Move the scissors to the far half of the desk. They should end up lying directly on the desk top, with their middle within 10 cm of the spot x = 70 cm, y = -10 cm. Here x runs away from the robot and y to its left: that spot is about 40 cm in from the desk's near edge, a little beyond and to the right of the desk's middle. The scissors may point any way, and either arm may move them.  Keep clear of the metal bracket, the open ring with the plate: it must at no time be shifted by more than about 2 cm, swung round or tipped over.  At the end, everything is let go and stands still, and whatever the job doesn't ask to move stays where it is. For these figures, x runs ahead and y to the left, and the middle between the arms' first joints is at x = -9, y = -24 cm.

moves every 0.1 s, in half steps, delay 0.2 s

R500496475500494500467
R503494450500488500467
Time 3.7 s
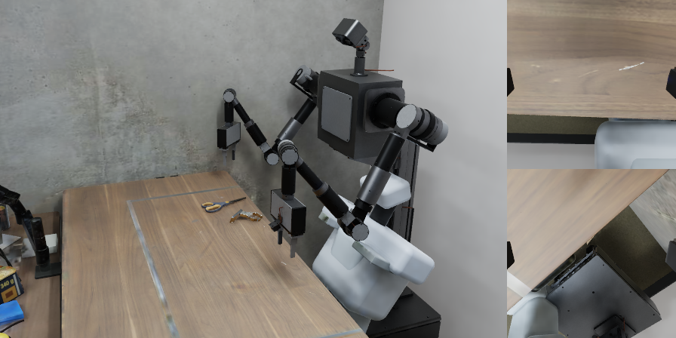C520 R475695795499600498541502591082e524693804 L525694591499600499464500593082e583686607

R501488413500474500488
R502484386500464500500
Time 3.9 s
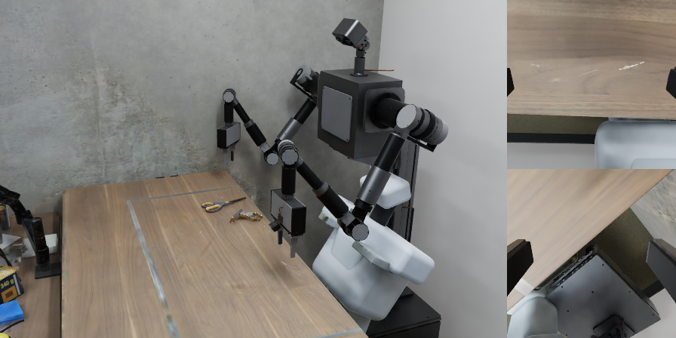C520 R475694791499600498537502593053e524692802 L525694591499600499464500593082e583686607

R501482371502452513500
R500482367503446527500
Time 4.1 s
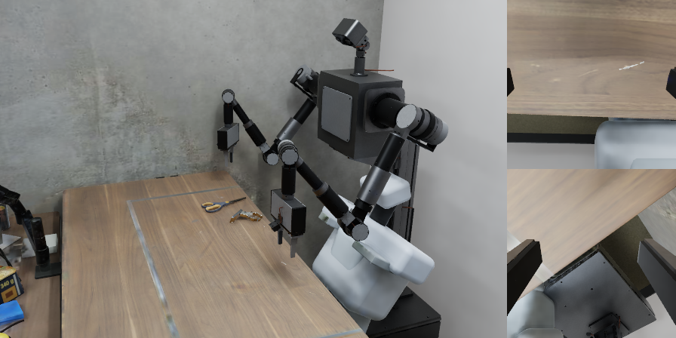C520 R475693780499600499526502596051e524691796 L525694591499600499464500593082e583686607

R502486374504448544500
R501488382500450555500
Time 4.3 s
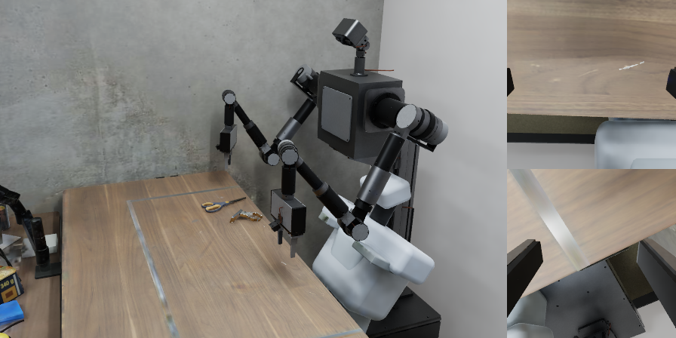C520 R474691766490600499507502600050e525690791 L525694591499600499464500593082e583686607

R506494388494454559500
R506496388489456560500
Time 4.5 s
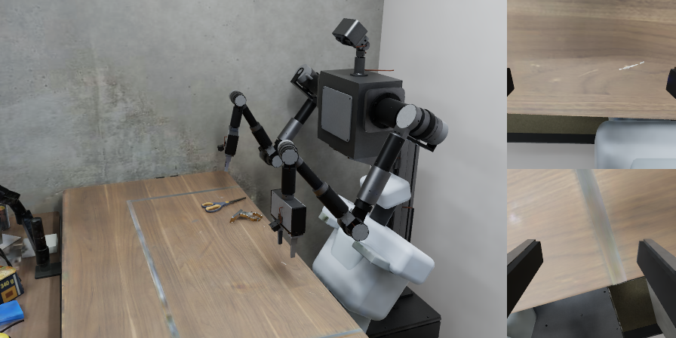C520 R473689753469595495488501599050e531692790 L525694591499600499464500593082e583686607

R512504383485460554500
R509510378485464550500e560538570
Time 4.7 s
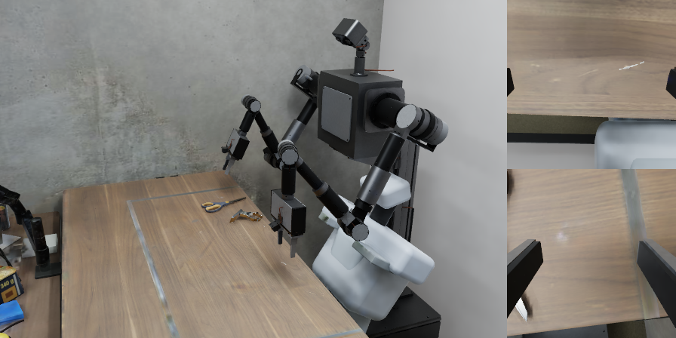C520 R472688740450585484472501596050e539697794 L525694591499600499464500593082e583686607

R510532400493478527500e537520540
R510548425499492508500
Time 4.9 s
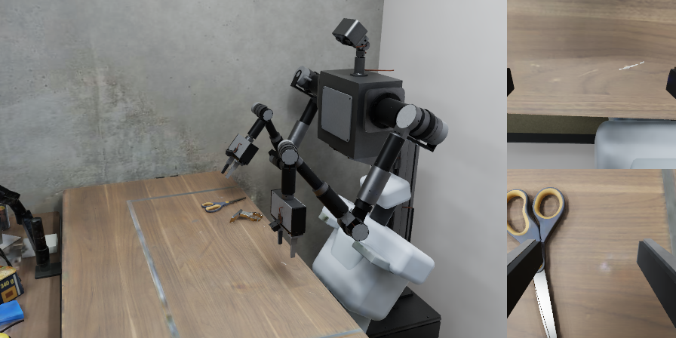C520 R472688727437572471459501591050e545701799 L525694591499600499464500593082e583686607

R505544455
R507540481
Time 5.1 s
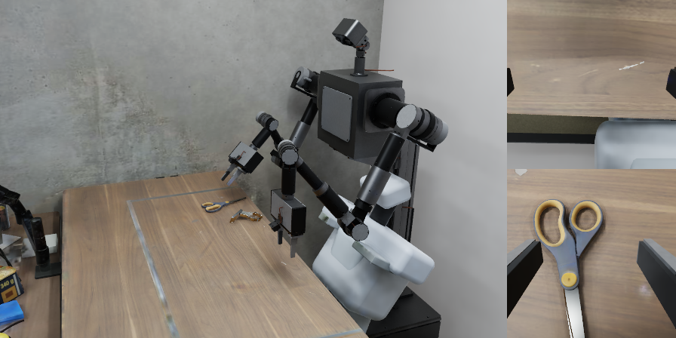C520 R472693719435569469457500590050e548702802 L525694591499600499464500593082e583686607

R504522495
R504508499
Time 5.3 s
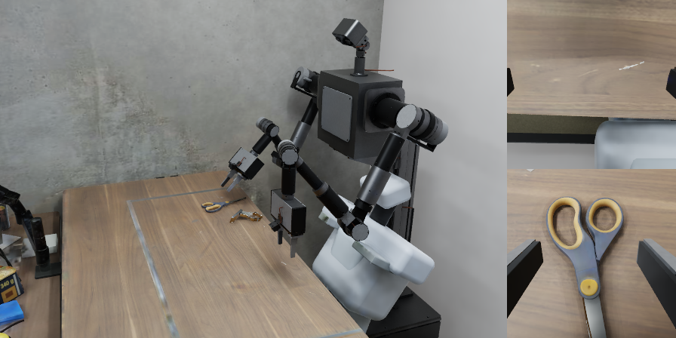C520 R473697717435569469456500590050e549703802 L525694591499600499464500593082e583686607

hold
hold
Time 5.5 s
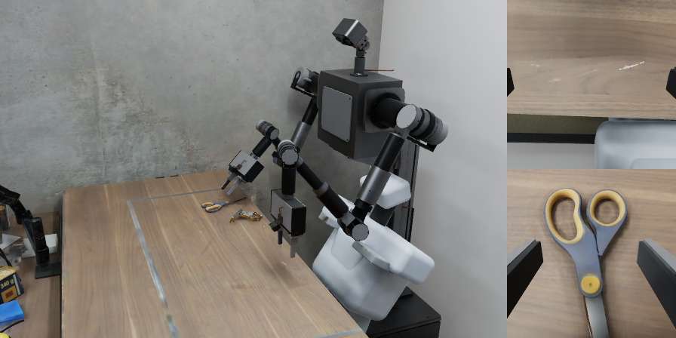C520 R473698717436570469456500590050e550703802 L525694591499600499464500593082e583686607

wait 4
R497522497500496500500
R491544495500492500500
R494550500
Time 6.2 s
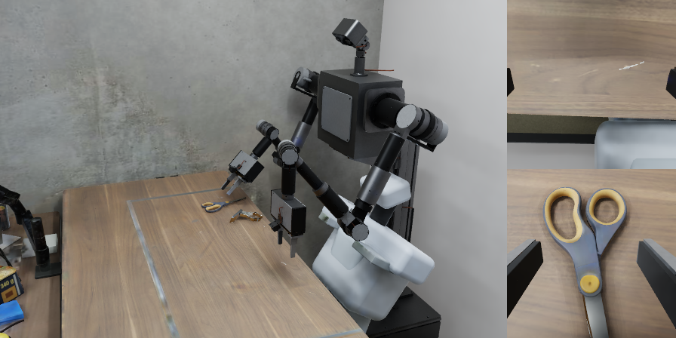C520 R473699716435569467455500589050e550703804 L525694591499600499464500593082e583686607

R497546501500496500500
R500536500
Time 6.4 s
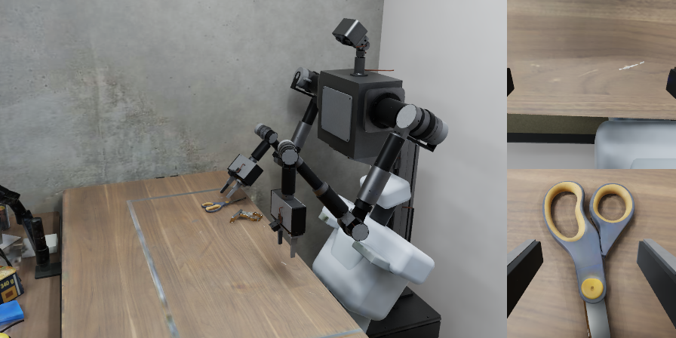C520 R472704716436569467453500588050e551704807 L525694591499600499464500593082e583686607

R499528502
R500518500
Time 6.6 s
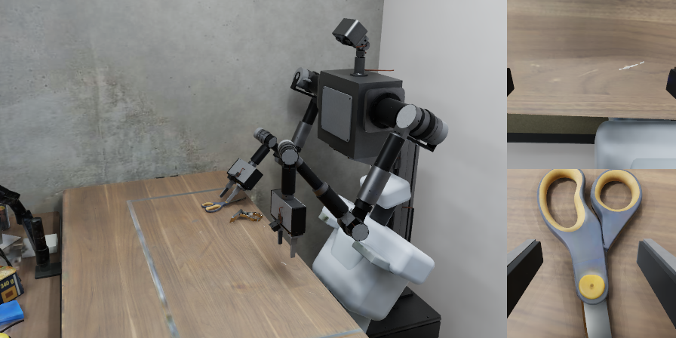C520 R472708716436569465452500588050e552704809 L525694591499600499464500593082e583686607

R500514500
R500506500
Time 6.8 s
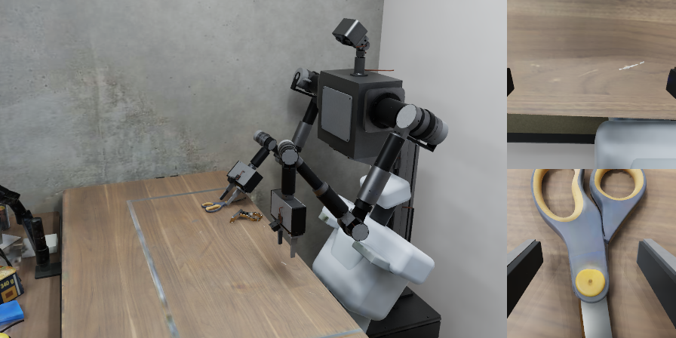C520 R472710716437569465452500588050e553705810 L525694591499600499464500593082e583686607

hold
hold
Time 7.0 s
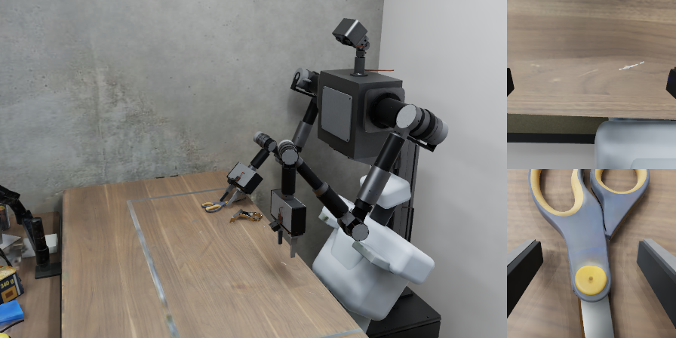C520 R472711716437569465452500588050e553705811 L525694591499600499464500593082e583686607

hold
R500504500
R502506501
R502504501500500500460
R500500500500500500460
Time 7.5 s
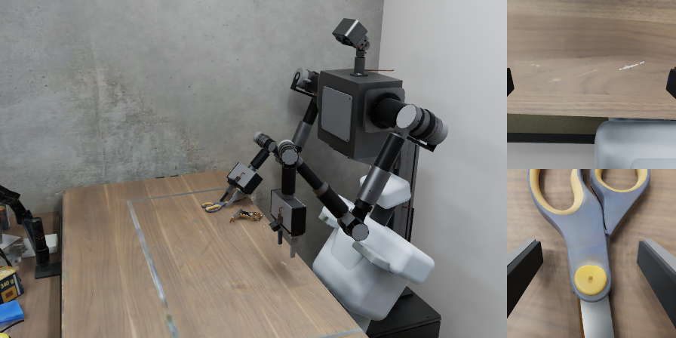C520 R472711716437569465452500588050e553705811 L525694591499600499464500593082e583686607

R500500500500500500474
R500500500500500500478
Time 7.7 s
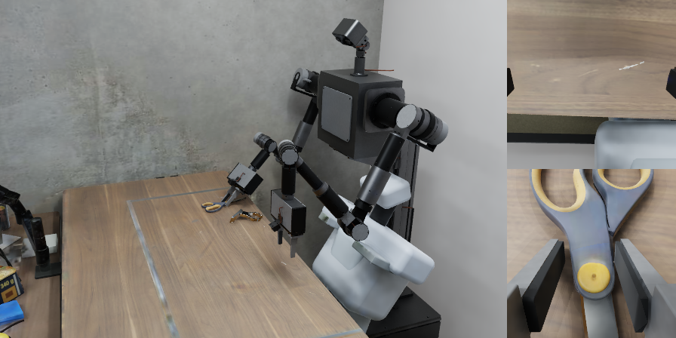C520 R472711716437569465452500588023e553705811 L525694591499600499464500593082e583686607

R500500500500500500478
R500500500500500500478
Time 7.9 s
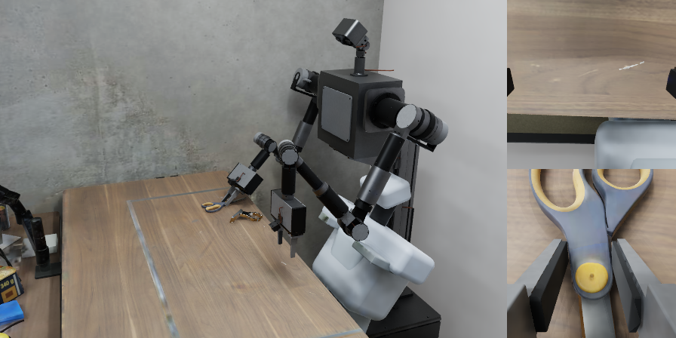C520 R472711716437569465452500588023e553705811 L525694591499600499464500593082e583686607

R500484500
R500468500
R499448497
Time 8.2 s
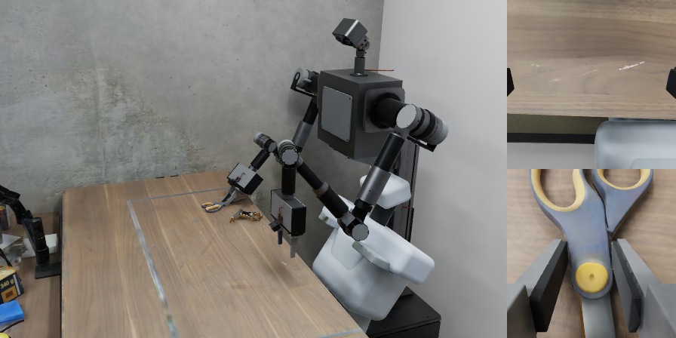C520 R472711716437570466452500588023e553705810 L525694591499600499464500593082e583686607

R499432497
R499440497
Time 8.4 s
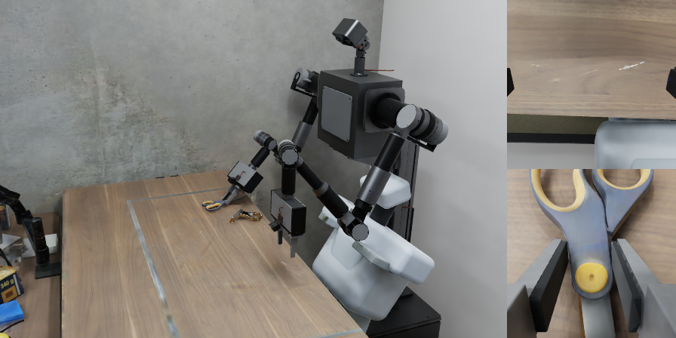C520 R472707717437570467453499588023e551704808 L525694591499600499464500593082e583686607

R499456497
R498478499
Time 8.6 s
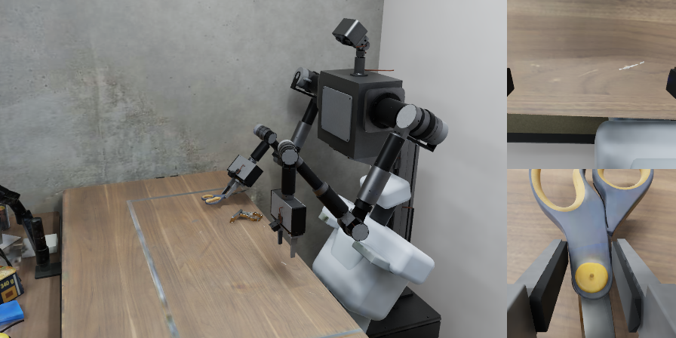C520 R472700717437570466452500588023e549703805 L525694591499600499464500593082e583686607

R498492499
hold
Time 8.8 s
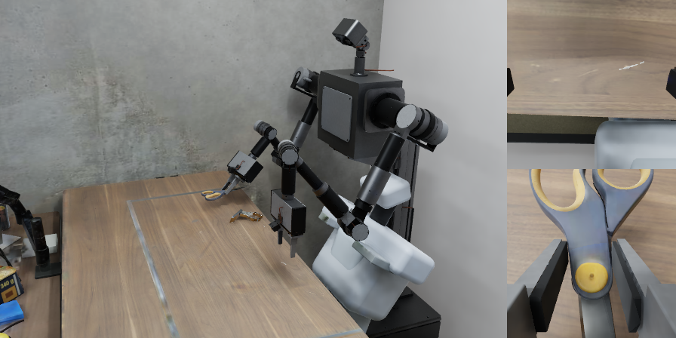C520 R472698717437570466453500588023e548703804 L525694591499600499464500593082e583686607

hold
R488496481
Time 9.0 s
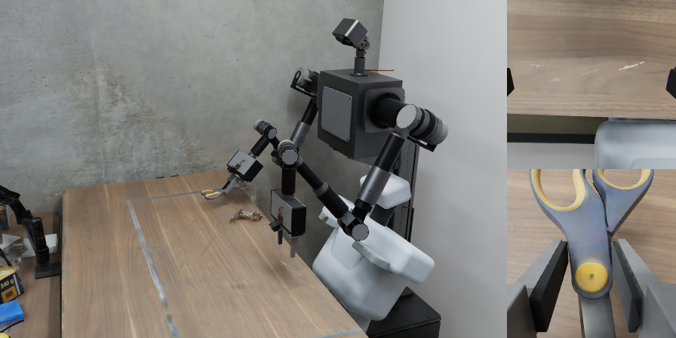C520 R472698717437570466453500588023e548702803 L525694591499600499464500593082e583686607

R477492462500496500490
R460486433500492500490
R446482413500490500490
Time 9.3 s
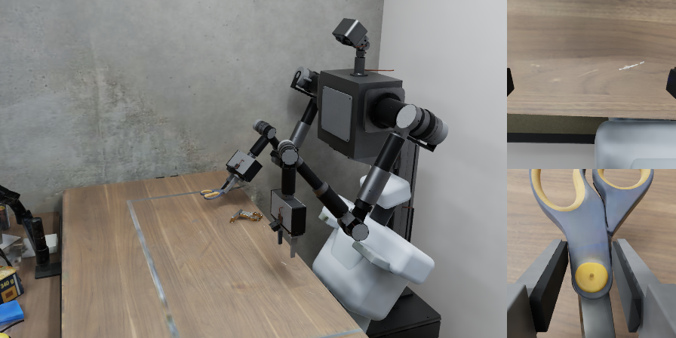C520 R470697713437570465451500587023e545701800 L525694591499600499464500593082e583686607

R436480399500486500490
R434484394500482500490
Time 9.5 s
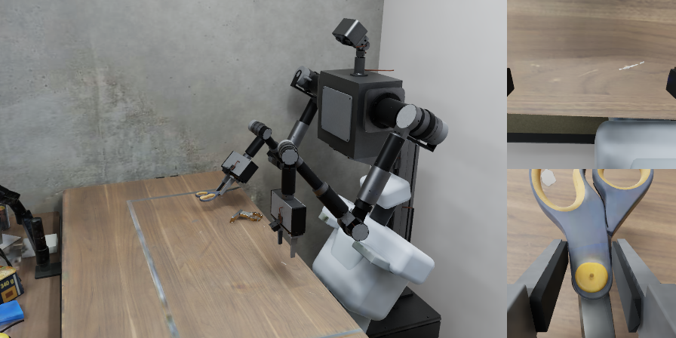C520 R464695704439570463448500586023e540698795 L525694591499600499464500593082e583686607

R432488391500480500490
R432490391500480500490e423440454
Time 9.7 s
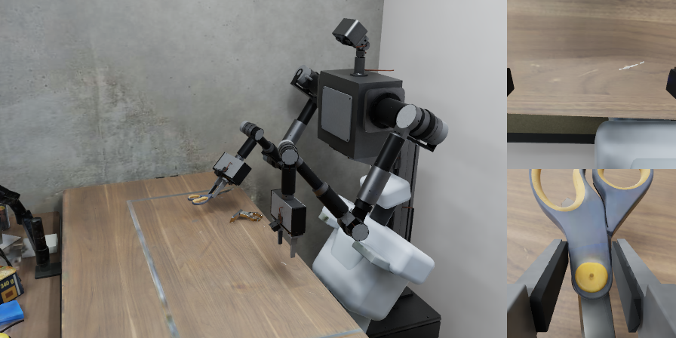C520 R457694693442570459442500582022e534693788 L525694591499600499464500593082e583686607

R432494393500482500490e422436456
R429496394499482502490
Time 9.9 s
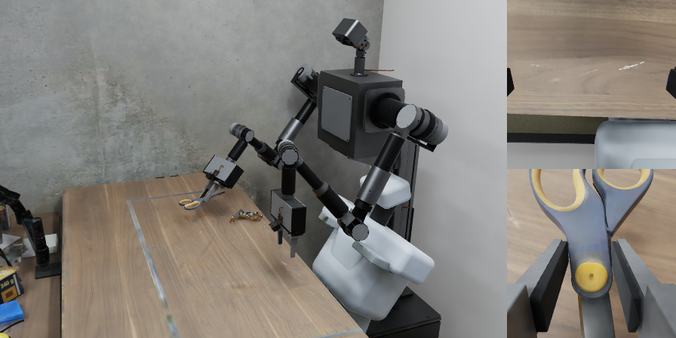C520 R450694681445570454436501577022e526687783 L525694591499600499464500593082e583686607

R432504393500482500490
R434508394500484500490
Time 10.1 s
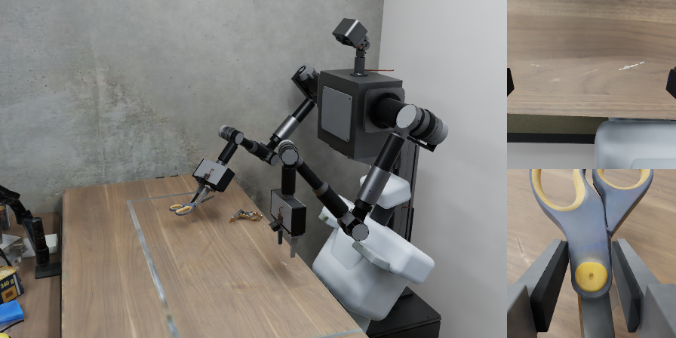C520 R443694670448570451431500572022e520680777 L525694591499600499464500593082e583686607

R436518399500486500490
R442532405500490500490
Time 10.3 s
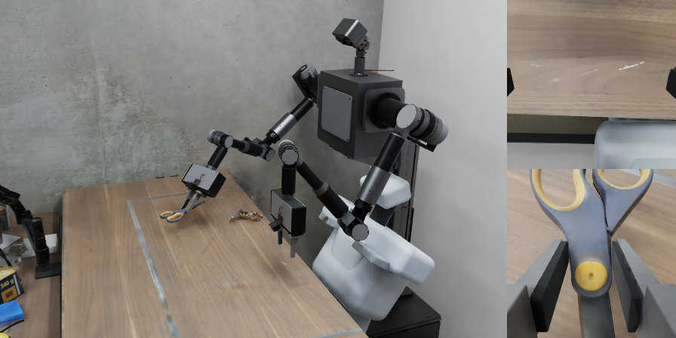C520 R435695658451570447427500568022e515672771 L525694591499600499464500593082e583686607

R459538430
R475540451
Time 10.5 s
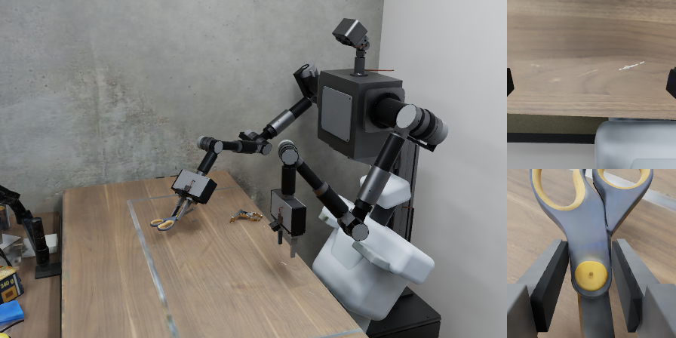C520 R429699648453569445424500565022e512663764 L525694591499600499464500593082e583686607

R486540474
R494532487
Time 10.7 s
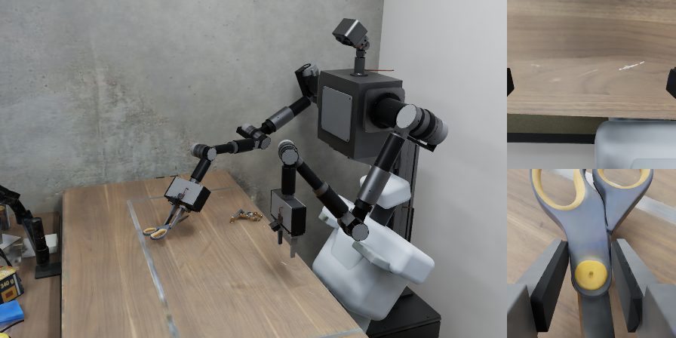C520 R426704643454569445424500565022e511656759 L525694591499600499464500593082e583686607

R498526493
R499520496
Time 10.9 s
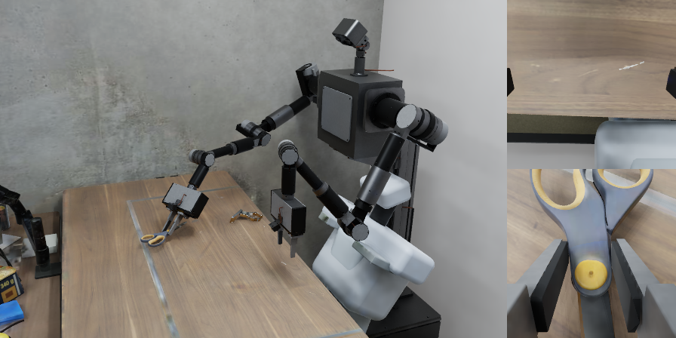C520 R425707642454570445424500565022e511653757 L525694591499600499464500593082e583686607

R501514498
R500510500
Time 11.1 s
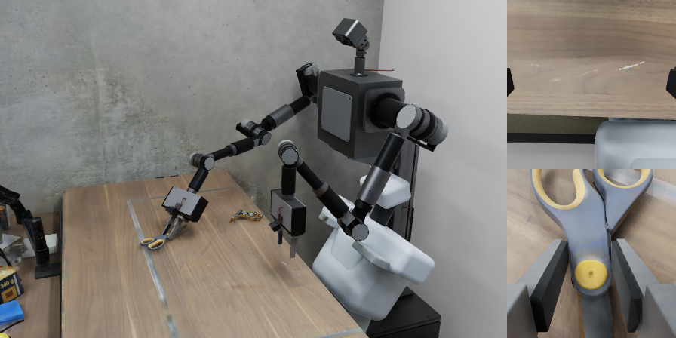C520 R425710642454570445424500565022e511652756 L525694591499600499464500593082e583686607

R500506500
hold
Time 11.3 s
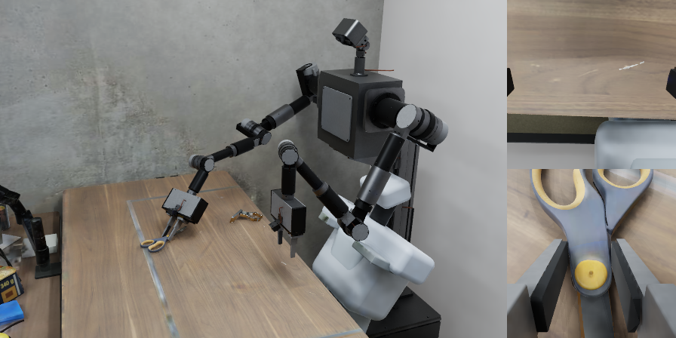C520 R425711641454570445424500565022e511652755 L525694591499600499464500593082e583686607

hold
hold
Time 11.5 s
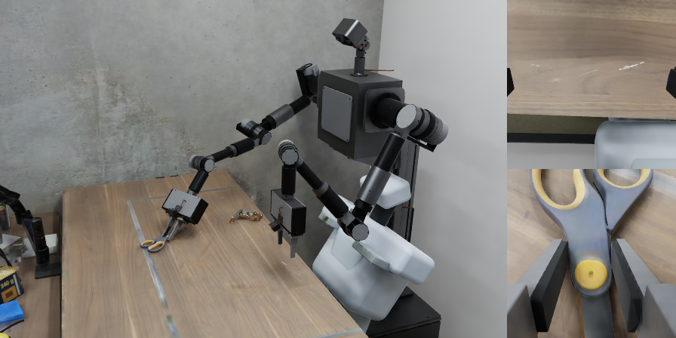C520 R425711641454570445424500565022e512652755 L525694591499600499464500593082e583686607

R500498500500500500528
R500498500500500500528
R500498500500500500516
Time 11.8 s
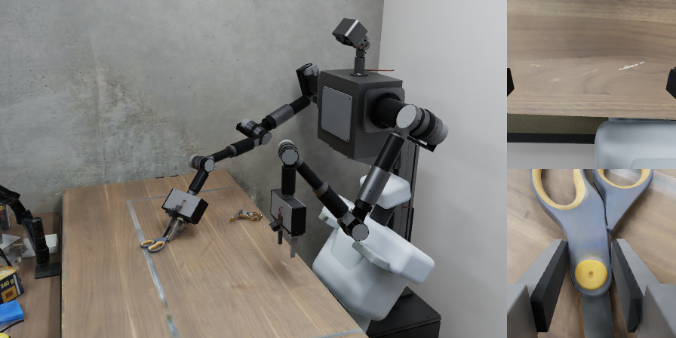C520 R425711641454570445424500565033e512652755 L525694591499600499464500593082e583686607

R500496500
R503480503
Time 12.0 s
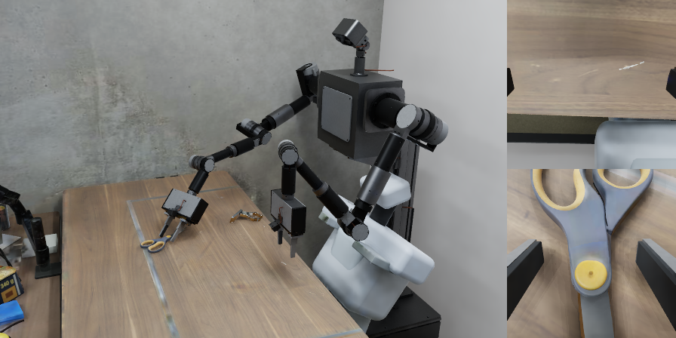C520 R425711641454570445424500565049e512652755 L525694591499600499464500593082e583686607

R504466506
R512448519
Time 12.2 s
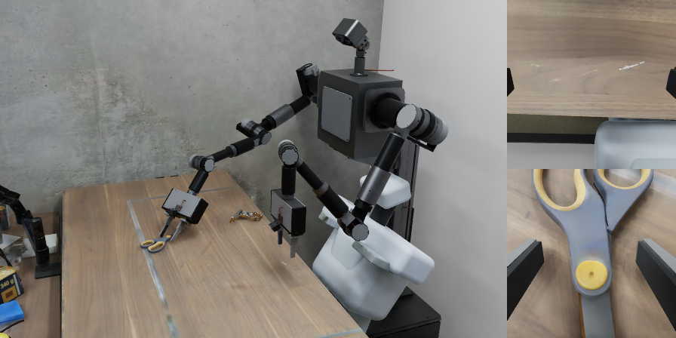C520 R426709641454570445423500564049e511652756 L525694591499600499464500593082e583686607

R523434531
R527440537
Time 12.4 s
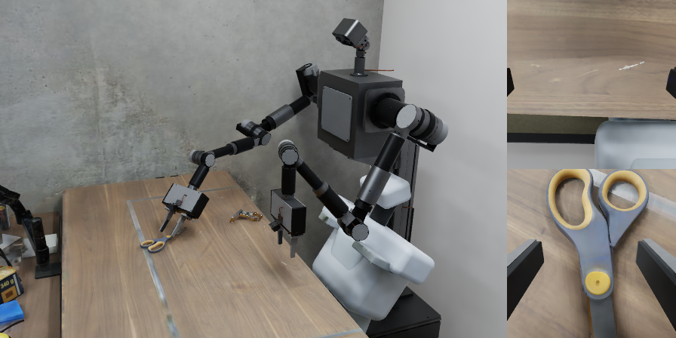C520 R427703642454570445423500564049e511655758 L525694591499600499464500593082e583686607

R530454540
R525470532
